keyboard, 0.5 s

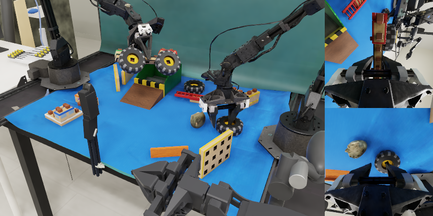R 195 513 771, -1 100 0, 98 1 21, 46. L -54 356 947, 39 65 -66, 33 -76 -55, 31. Camera 546, 0 51 86, 100 0 0

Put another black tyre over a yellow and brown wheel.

R> d4 r32 w2 k1 e6 L> x31
